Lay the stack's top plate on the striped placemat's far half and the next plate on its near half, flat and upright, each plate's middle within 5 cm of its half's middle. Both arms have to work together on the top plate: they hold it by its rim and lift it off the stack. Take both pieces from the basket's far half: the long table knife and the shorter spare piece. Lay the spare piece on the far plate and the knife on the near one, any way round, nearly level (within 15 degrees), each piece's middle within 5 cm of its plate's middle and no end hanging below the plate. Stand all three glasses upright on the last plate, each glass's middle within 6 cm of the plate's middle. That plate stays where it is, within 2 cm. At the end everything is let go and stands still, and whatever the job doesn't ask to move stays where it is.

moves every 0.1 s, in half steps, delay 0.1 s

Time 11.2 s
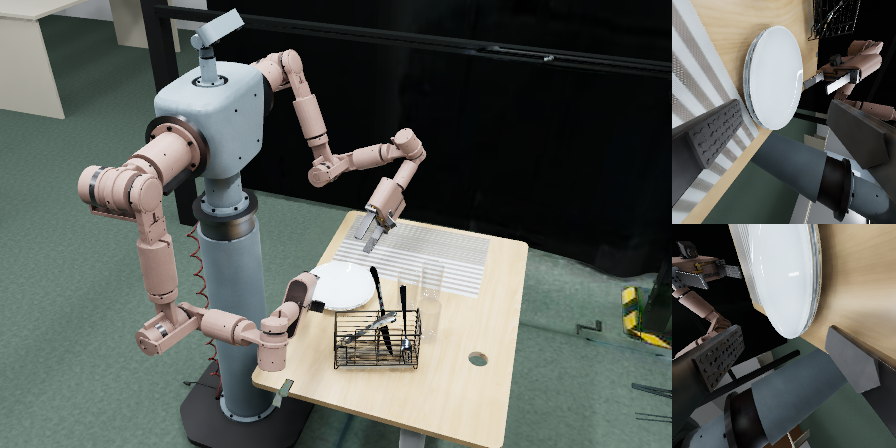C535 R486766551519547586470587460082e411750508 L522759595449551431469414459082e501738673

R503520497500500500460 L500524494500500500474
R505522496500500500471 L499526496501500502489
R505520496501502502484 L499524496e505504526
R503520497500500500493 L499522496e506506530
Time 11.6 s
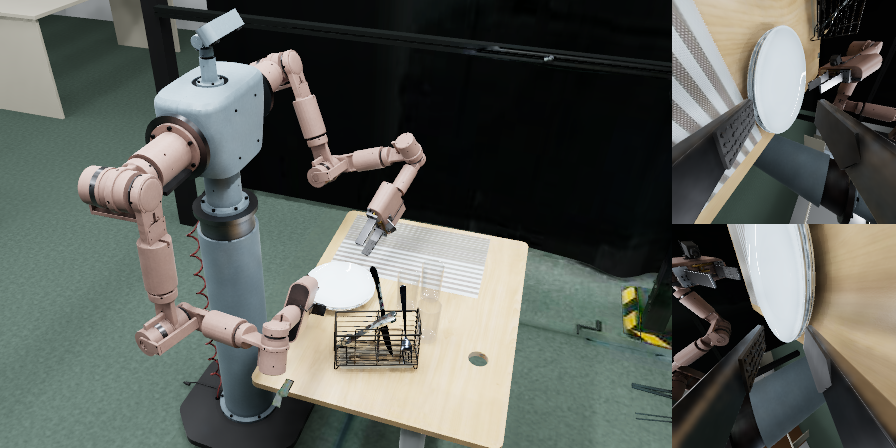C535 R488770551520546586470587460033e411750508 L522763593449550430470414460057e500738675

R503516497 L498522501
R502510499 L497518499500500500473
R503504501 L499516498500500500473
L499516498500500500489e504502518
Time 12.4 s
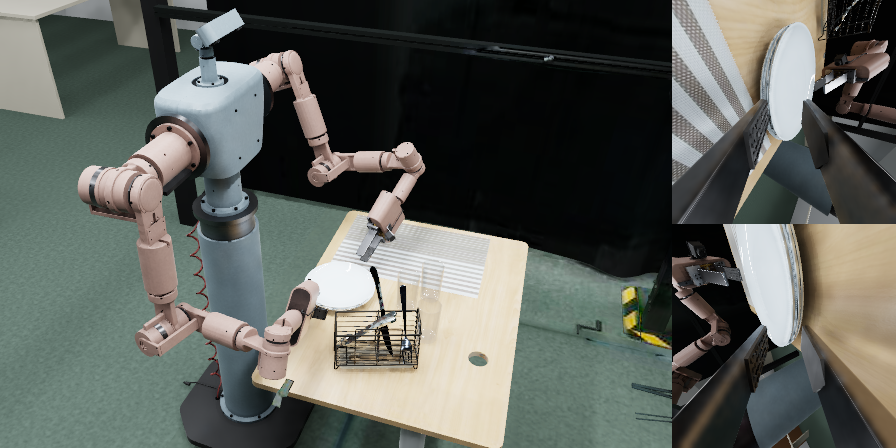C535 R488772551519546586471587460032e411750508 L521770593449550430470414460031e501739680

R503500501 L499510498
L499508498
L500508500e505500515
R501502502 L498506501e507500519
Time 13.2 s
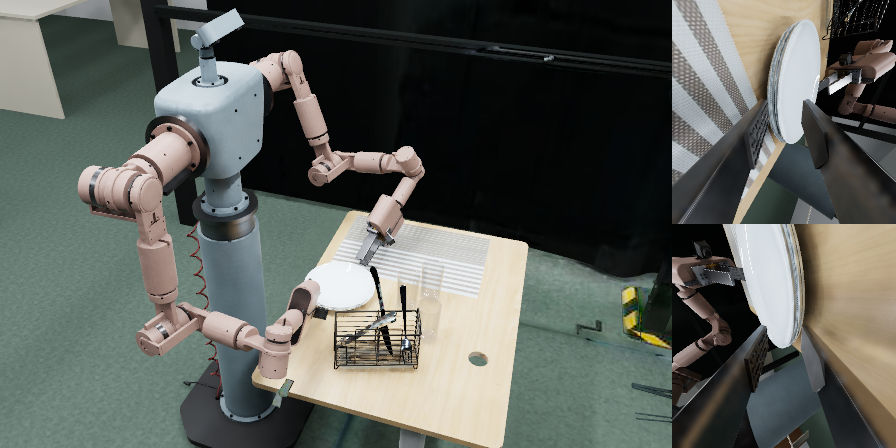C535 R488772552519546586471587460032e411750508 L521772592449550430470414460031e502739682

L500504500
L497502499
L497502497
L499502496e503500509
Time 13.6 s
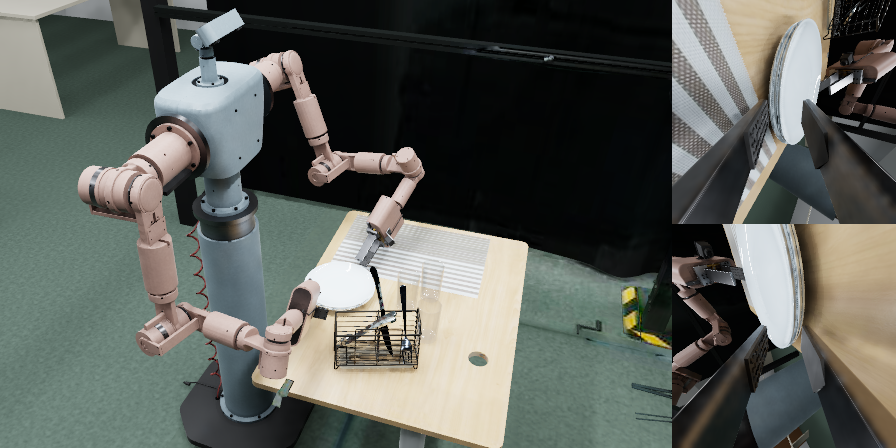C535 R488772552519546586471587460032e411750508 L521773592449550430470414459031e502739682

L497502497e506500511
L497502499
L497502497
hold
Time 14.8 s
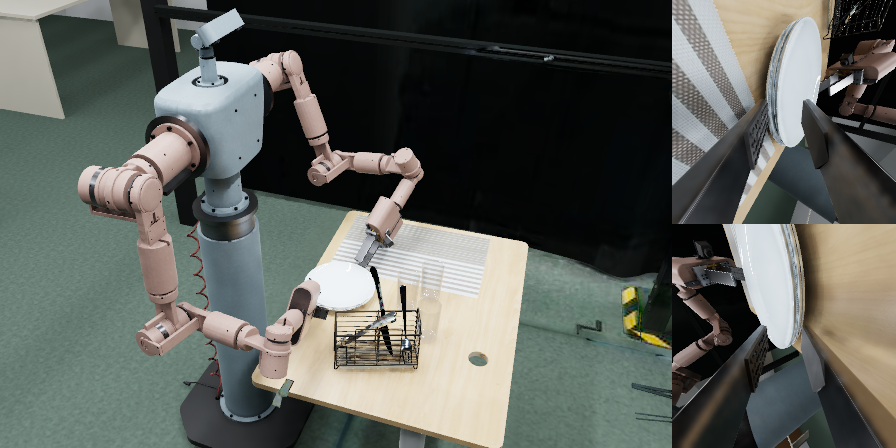C535 R489773552519547586471587460032e411750508 L520773591449551430470414459031e502739683

R506500511 L492500490
R506500511 L492500490
R504500505 L495500493
Le505498507
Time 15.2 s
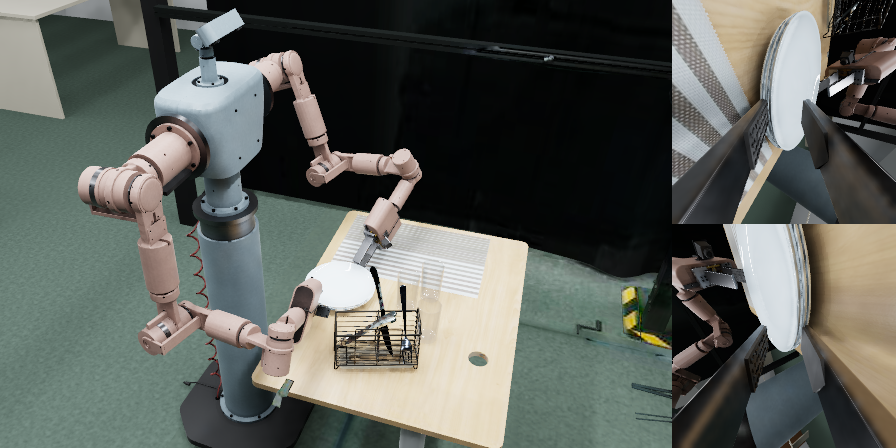C535 R490773554519546586471587460032e412750509 L519773589449551430470414459031e502739682

R503498501500500500491 L499498498500500500491e505498509
R503496503500500500491 L499498498500500500492
R503496503500500500489 L497496499500500500489
R501494504500500500491 L497494497500500500491
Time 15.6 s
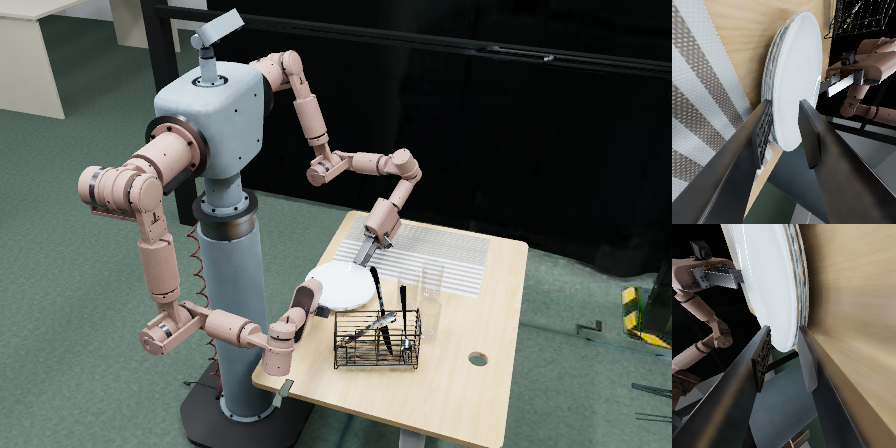C535 R490773554519547586470586459021e412750509 L519773589450551431470414458020e502739683

R504492505500500500489 L496490495498500501495
R504490505500500500492 L496490495
R503494503500500500486 L497494497
R501498502500500500488
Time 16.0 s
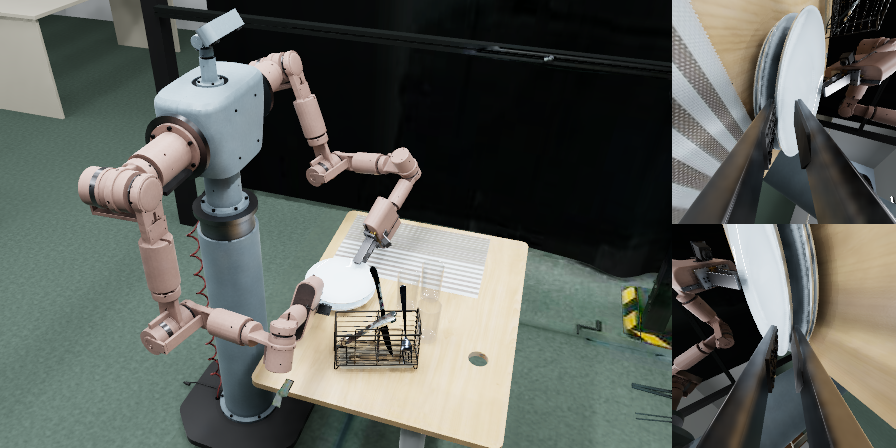C535 R491771554519547586470586459003e413750510 L518772588450551430470414459016e502739683

Le506498506
Le506496506
hold
L495500493500500500494
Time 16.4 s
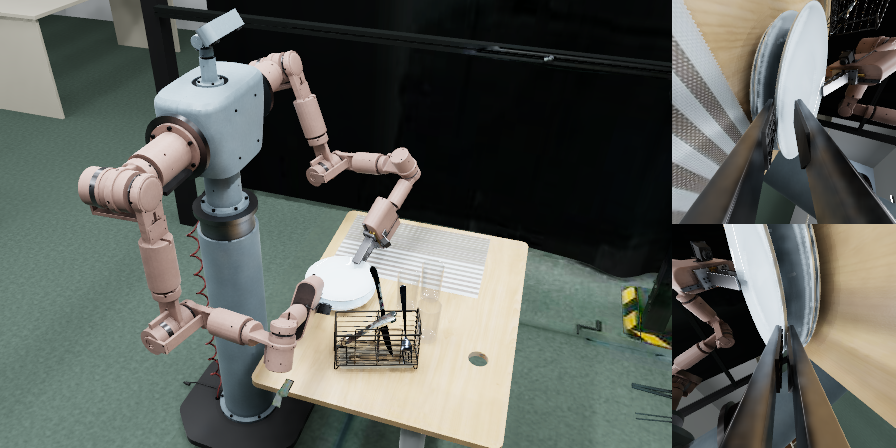C535 R491771554519547586470586459003e413750510 L518772588449550430470414459015e502739683

L492504488500500500494
L494502489500502500487
L496500495500502500489
hold
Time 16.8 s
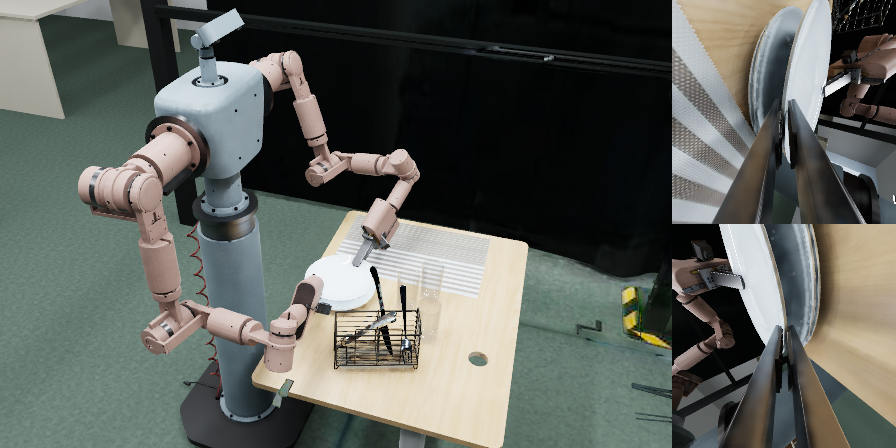C535 R490771555519547586469586460003e413750510 L517772587449551431469414459004e501739683

hold
hold
R500488500 L499486498
R500476500 L500476500
R502470499 L499470498
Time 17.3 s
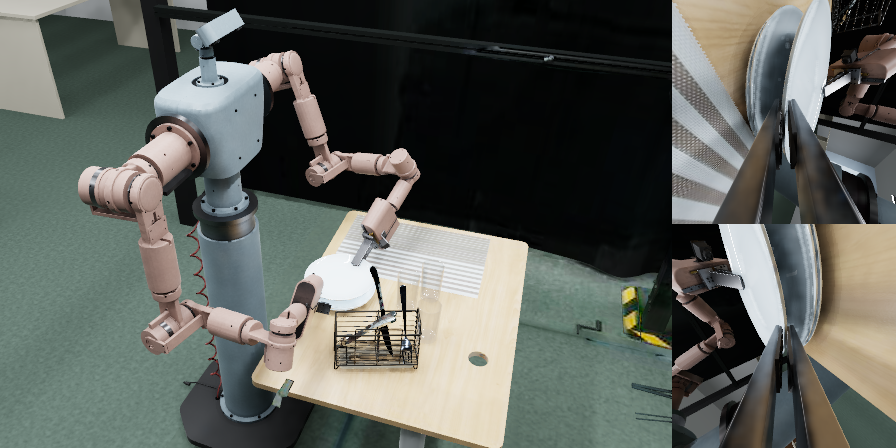C535 R490769555519547586469586460003e414750510 L517770587449551431469414459004e502739683

R502468499 L497470499
R503470501 L497470499
R503470501 L499470498
R502470499 L499470498e512494510
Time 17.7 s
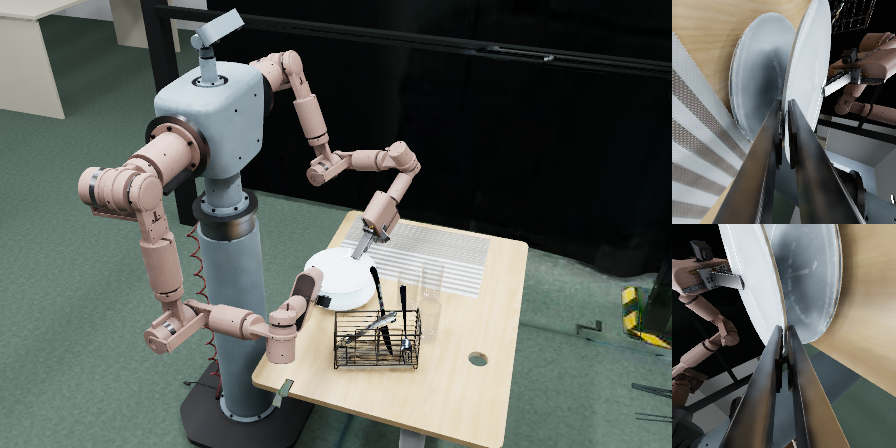C535 R490763554519547586469586459003e415749510 L517764587449551431469414459004e503739683

R502478499 L497478499e511496513
R503490501 L498490501
R501496502e495500491
Re495502491
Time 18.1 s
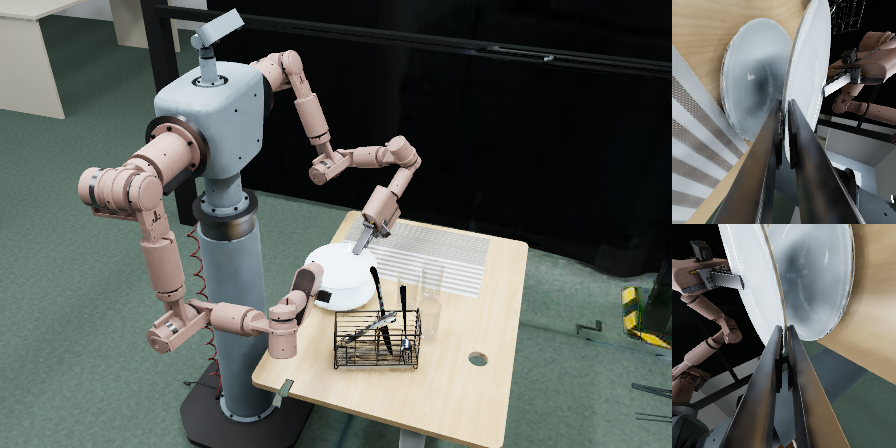C535 R490761554519547586469586459003e417749509 L517762587449551431469414459004e505738683

hold
R502500499500500500540
R502500499500500500540
R500498500499500498523
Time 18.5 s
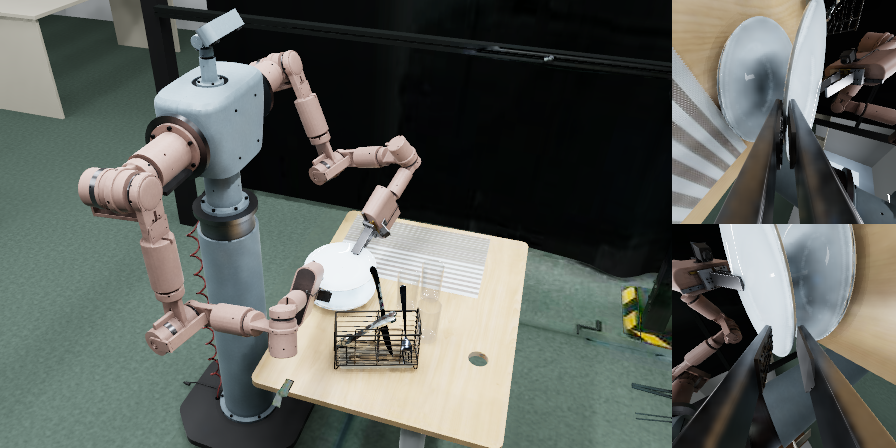C535 R491760555519547586470586459042e416749508 L517761587449551431470414459003e505738683

hold
hold
hold
hold
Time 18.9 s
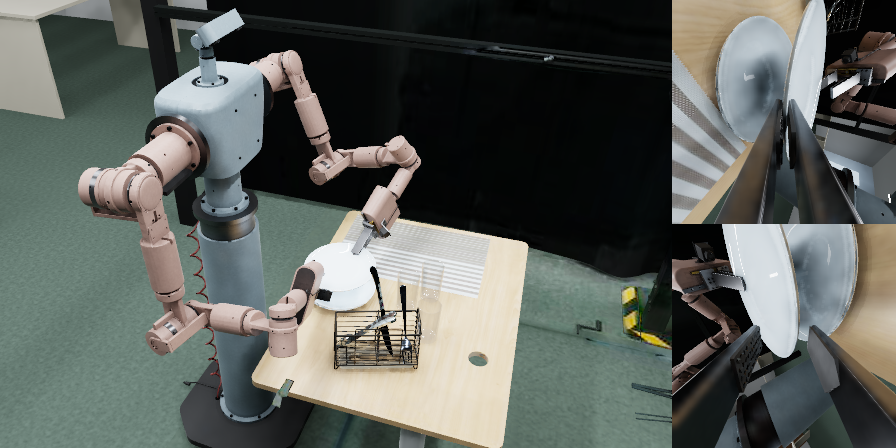C535 R491760555520547586470586459045e416749508 L517761587449550431470414459003e505738687

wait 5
L522502526500494500497e499502522
L575498592501480497497e503504573
L628488669502464493497e505498628
L646472711503458486497e501486657
L624462704507464483497e499476645
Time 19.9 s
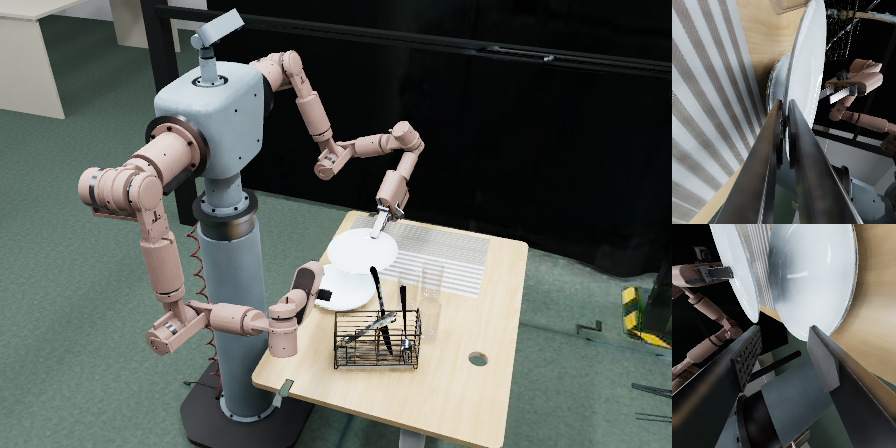C535 R491760555520547586470586459045e416749508 L538757615467552421475415454003e505737702

L577466643505478485497e498476596
L531484563502490493497e498488541
L505498515
hold
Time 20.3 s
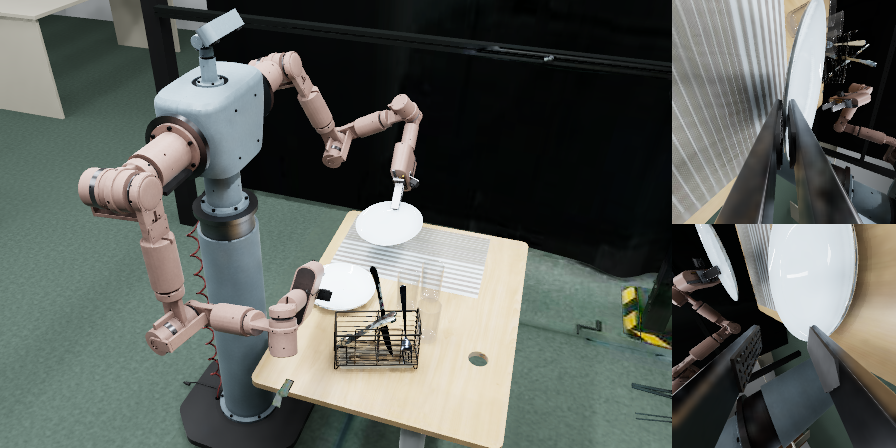C535 R491760555520547586470586459045e416749508 L548753633478556420475418449003e505734717

hold
hold
L524506491499492503497e506500492
L586528467498472507497e510502469
L644558451497454510497e516504445
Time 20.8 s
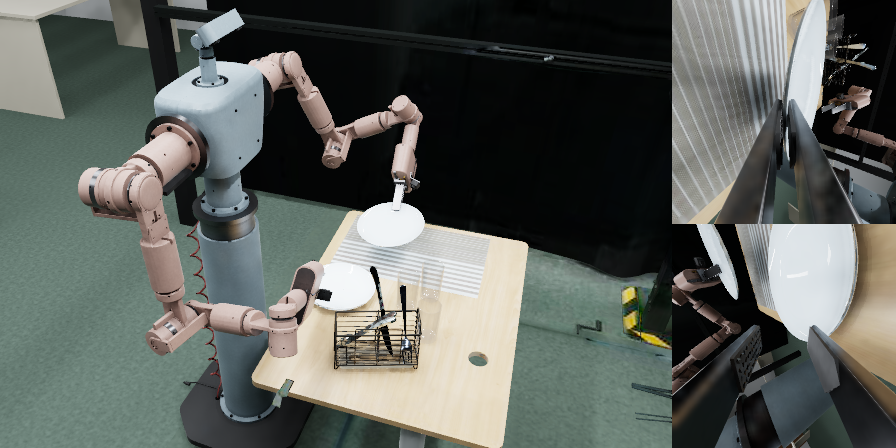C535 R491760555520547586470586459045e416749508 L555756631484555418481417448003e505735714

L664578448498446511497e518502432
L640584458500452511497e516500437
L587562475503470508497e512498455
L532526489501488504497e505498479
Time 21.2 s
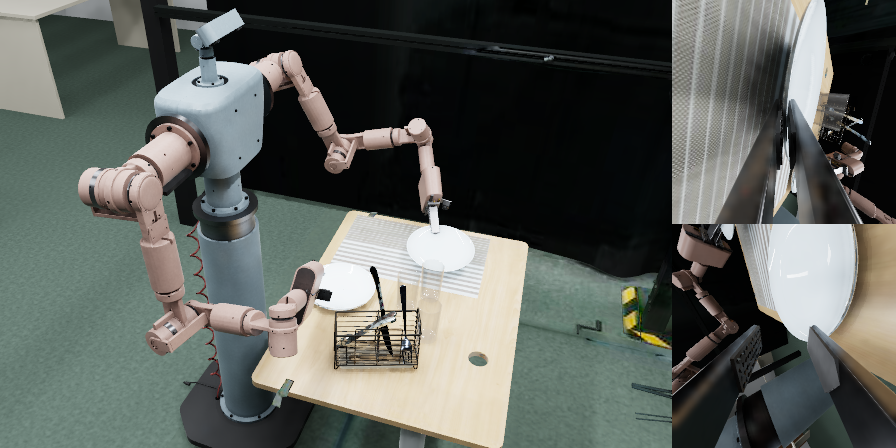C535 R491760555520547586470586459045e416749508 L583772623507555417504417445003e508735705

L507502495
hold
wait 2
L500512500
L500524500
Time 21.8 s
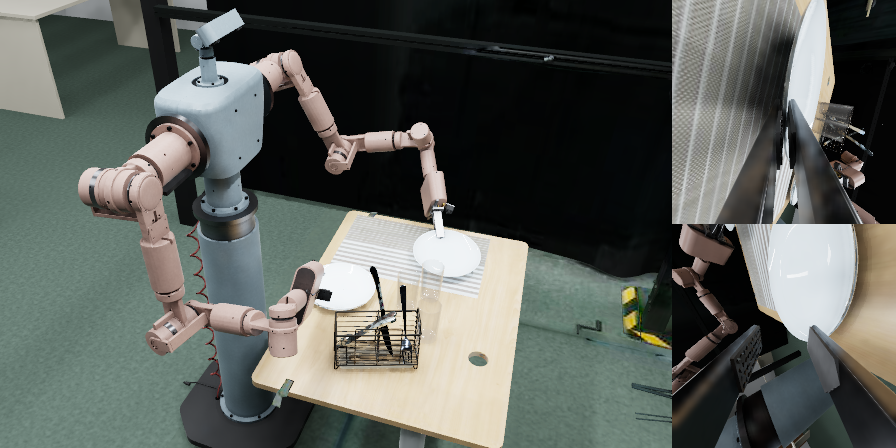C535 R491760555520547586470586459045e416749508 L584772622509555417505416445003e508735703

L500518500
L500512500
L500512500
L499510503500500500514
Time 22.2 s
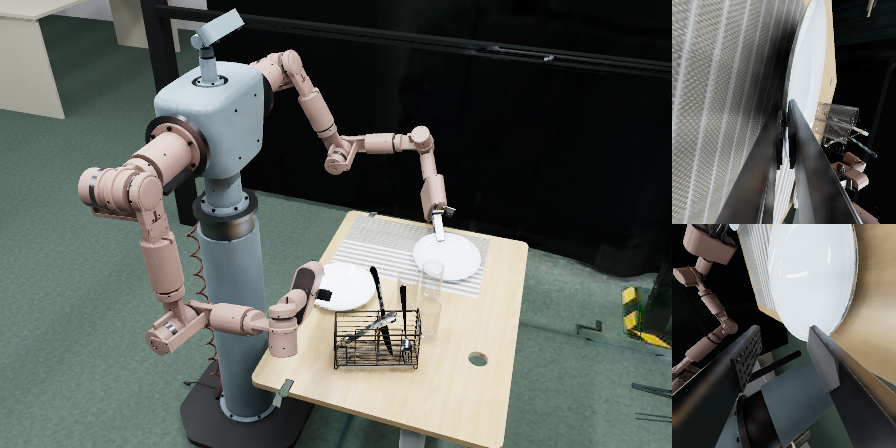C535 R491760555520547586470586459045e416749508 L584776622509555417505417445003e508735702

L499506503500500500506
L499504504500500500506
L499504504500500500505
L498502513500500500509
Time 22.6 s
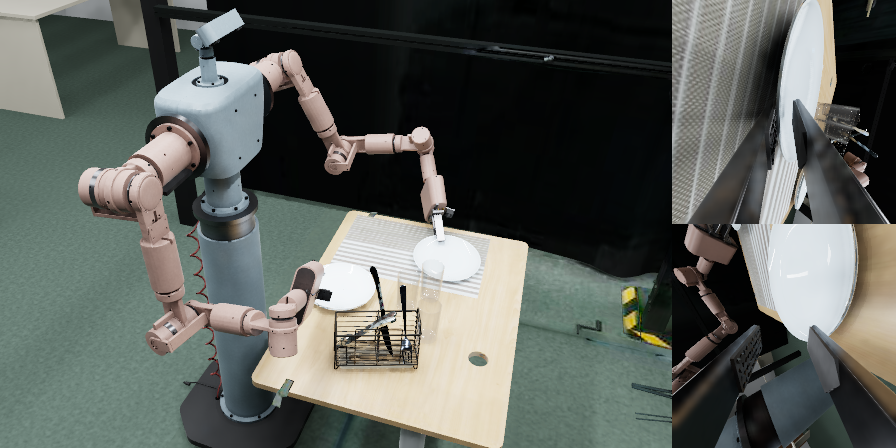C535 R491760555520547586470586459045e416749508 L584776622509555417505416446015e508735703

L497500520500500500506
L498498524
L499498522
L498498518
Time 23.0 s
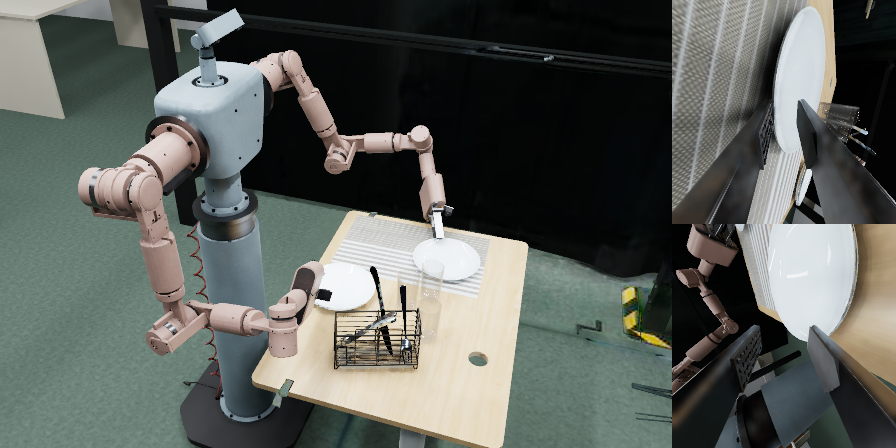C535 R491760555520547586470586459045e416749508 L584776626509554417505416446021e507735705

L497500516
L499500515
L500488513500500500509
L499478509500500500509
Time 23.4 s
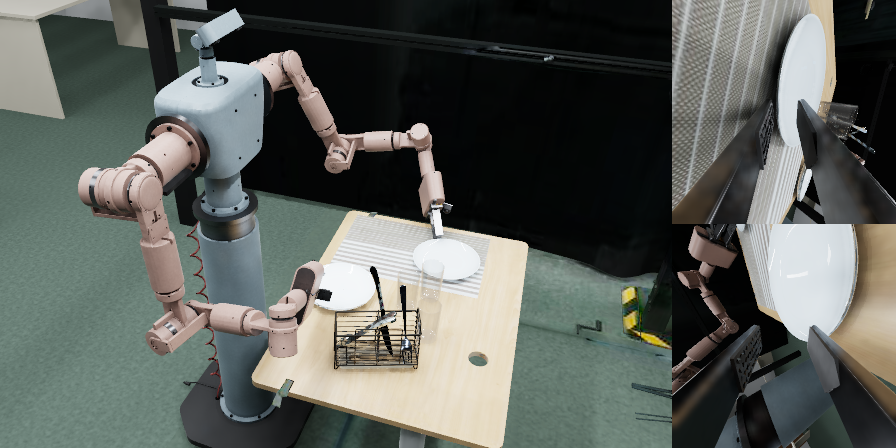C535 R491760555520547586470586459045e416749508 L583775629509554416505416446027e507735707

L498472507
L499472509
L500484506
L501496502
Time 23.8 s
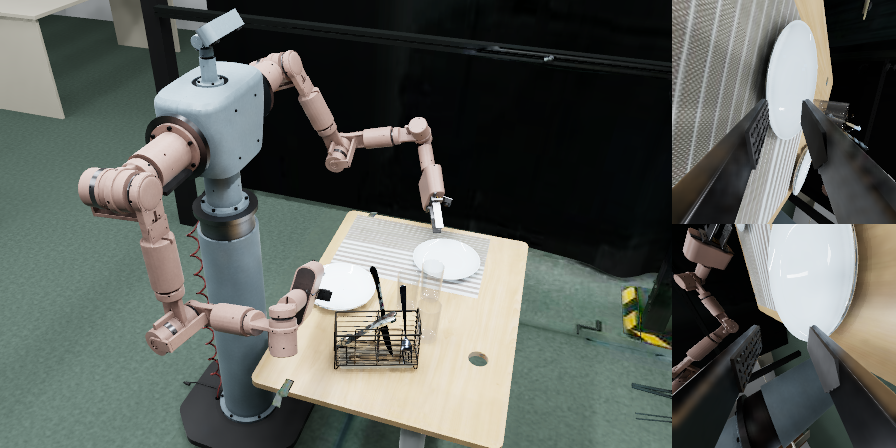C535 R491760555520547586470586459045e416749508 L583770630509554416505416446030e507735708

hold
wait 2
L495498493500504500500e504498501
L486492473499510498500e509494501
L471484449498518494500e516490503
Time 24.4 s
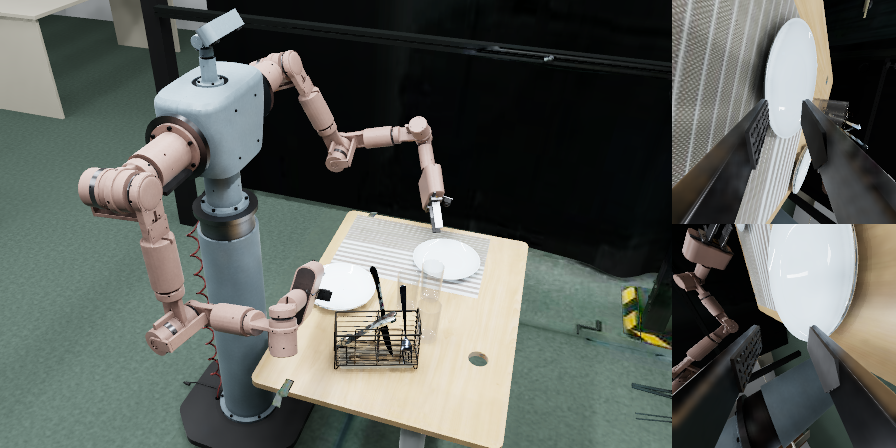C535 R491760555520547586470586459045e416749508 L581770628506554416503416446030e508734708

L453480428497526492500e522486503
L433480414497534492500e529480503
L416480407496538495500e533476503
L399486409497540497500e535474502
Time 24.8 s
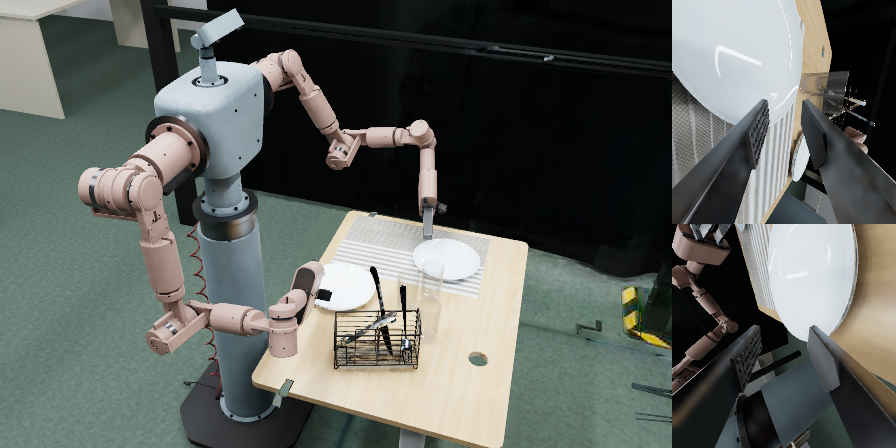C535 R491760555520547586470586459045e416749508 L568765611489552415487415449030e513731709

L384496418497540499500e532474501
L376504434498540501500e532474501
L374512450501538504500e532474499
L379516465502534506500e527474499
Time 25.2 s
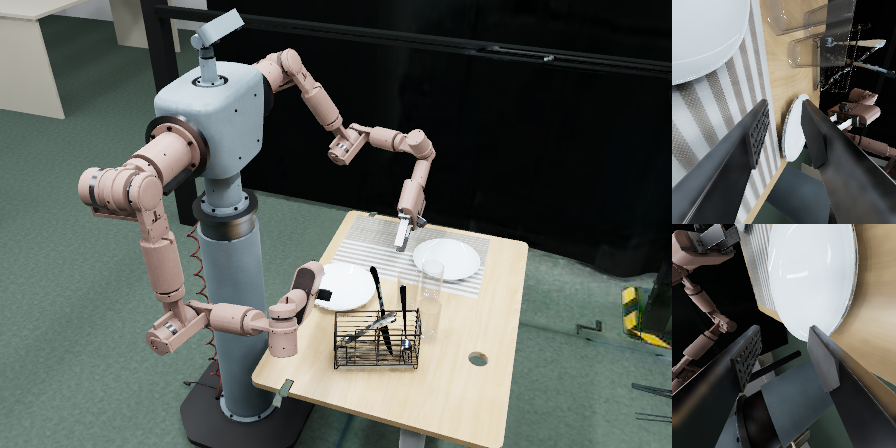C535 R491760555520547586470586459045e416749508 L543766596465551421474414456030e519726709

L390518478502528506500e523478498
L409518490504522505500e519482500
L431516497504518505500e514486497
L460508500501510504500e508492497
